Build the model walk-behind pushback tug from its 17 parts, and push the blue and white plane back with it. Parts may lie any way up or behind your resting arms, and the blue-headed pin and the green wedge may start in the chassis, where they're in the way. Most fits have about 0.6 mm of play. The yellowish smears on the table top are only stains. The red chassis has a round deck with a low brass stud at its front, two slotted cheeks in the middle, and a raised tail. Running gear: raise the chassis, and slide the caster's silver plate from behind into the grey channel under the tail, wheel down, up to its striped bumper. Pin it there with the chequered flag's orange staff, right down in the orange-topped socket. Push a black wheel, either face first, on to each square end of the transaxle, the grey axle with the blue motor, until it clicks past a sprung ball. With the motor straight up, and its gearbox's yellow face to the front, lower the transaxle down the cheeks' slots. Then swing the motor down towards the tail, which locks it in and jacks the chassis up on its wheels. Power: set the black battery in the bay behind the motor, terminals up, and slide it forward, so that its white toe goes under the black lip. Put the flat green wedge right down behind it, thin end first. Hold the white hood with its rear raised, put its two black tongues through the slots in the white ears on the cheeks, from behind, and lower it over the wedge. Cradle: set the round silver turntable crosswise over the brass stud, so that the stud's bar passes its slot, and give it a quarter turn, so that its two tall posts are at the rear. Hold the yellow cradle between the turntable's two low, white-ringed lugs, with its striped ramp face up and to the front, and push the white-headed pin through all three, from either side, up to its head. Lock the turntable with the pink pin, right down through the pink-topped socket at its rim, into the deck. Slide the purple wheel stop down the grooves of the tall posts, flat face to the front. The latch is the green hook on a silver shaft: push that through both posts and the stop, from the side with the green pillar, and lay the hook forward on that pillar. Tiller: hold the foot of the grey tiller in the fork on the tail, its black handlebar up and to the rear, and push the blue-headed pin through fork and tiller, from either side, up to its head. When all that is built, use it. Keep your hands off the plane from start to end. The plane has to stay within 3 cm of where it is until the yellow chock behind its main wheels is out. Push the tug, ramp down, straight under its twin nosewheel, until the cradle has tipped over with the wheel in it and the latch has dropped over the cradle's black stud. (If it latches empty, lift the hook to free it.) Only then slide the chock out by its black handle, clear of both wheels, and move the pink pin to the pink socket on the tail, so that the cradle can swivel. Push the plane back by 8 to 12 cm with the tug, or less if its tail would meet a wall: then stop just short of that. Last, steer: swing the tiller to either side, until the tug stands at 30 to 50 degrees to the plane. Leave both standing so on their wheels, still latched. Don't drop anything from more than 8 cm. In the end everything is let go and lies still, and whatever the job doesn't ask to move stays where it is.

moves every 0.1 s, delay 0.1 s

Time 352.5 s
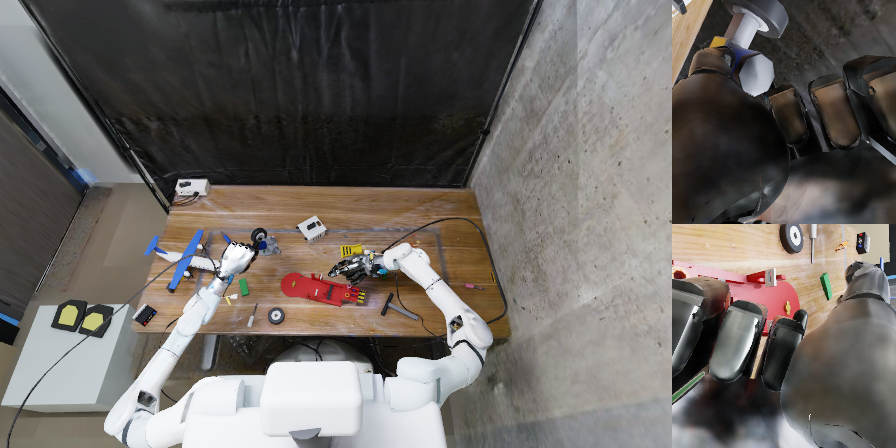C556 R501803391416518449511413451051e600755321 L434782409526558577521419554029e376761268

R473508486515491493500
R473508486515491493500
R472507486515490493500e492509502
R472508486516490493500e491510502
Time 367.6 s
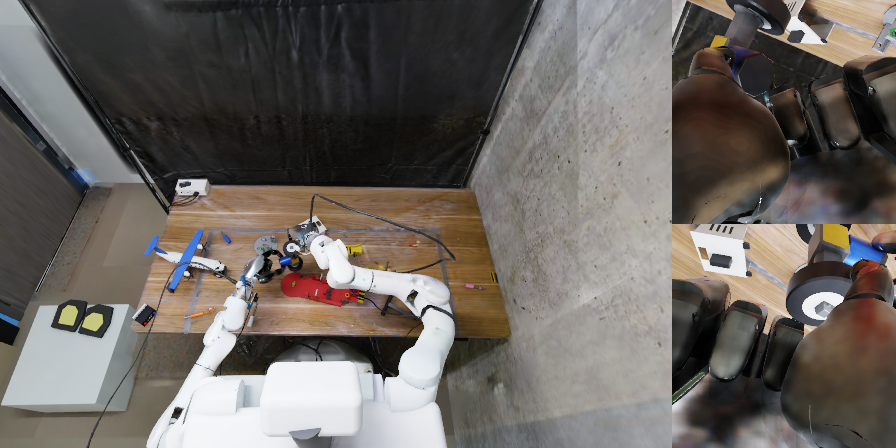C556 R466782408477597500516504401061e573746347 L456799402581546537459499591029e396780261

R501504499
R501503499 L502499499
R501503499 L502499499
R501503499 L502499499
R501503499 L502499499
R501503499
R501503499
R501503499500500500530 L502499499
R501503499500500500530
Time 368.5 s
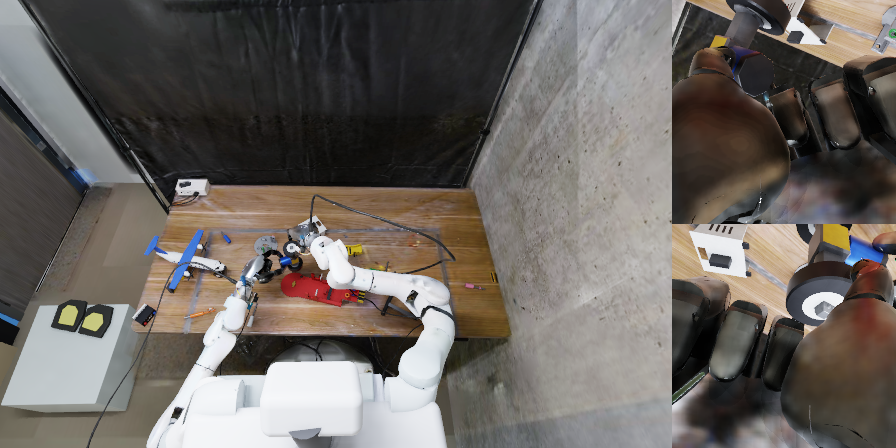C556 R466782408477597500516504401061e573747346 L455799402581546537459499591029e396780261

R501503499500500500523
R500502499 L496503502
L495504502
L496503502
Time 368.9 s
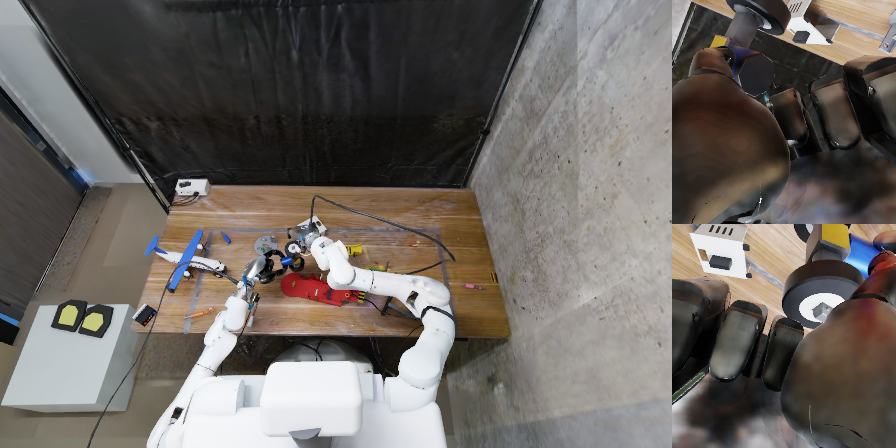C556 R467783408477597500516504401086e574747346 L457798401581546536460499592029e396780261

L497501501
L498500501
hold
R501497500
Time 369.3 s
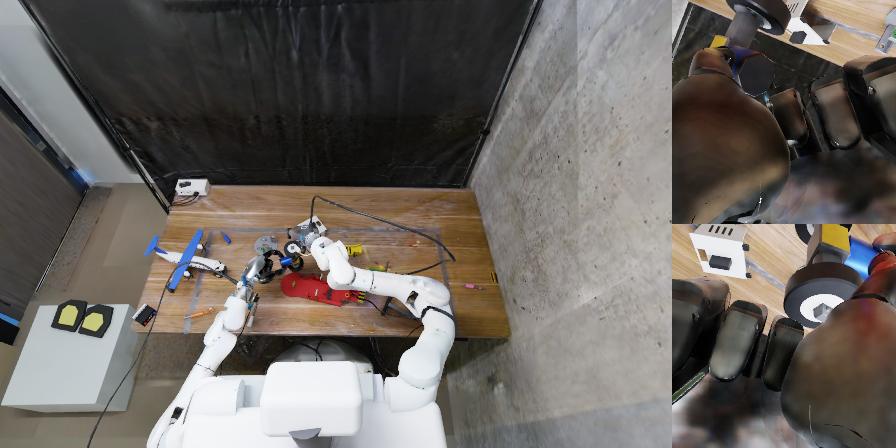C556 R466783408477597500516504401086e574747346 L456799402581546536460499591029e396780261

R502494500
R503488500
R504482501
R512475502
R520470503
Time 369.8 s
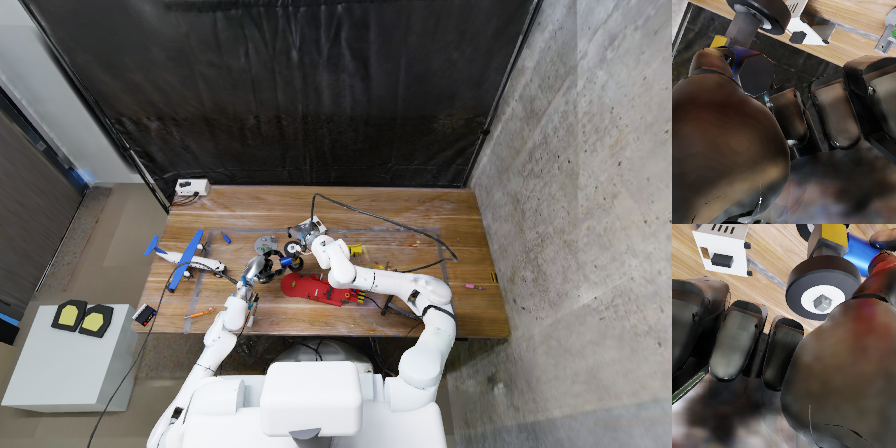C556 R468779407477597499517503401086e575745346 L456799402581546536460499591029e396780261

R530480505500503501500
R537492505500504502500
R540503503499504501500
R541505503498503501500
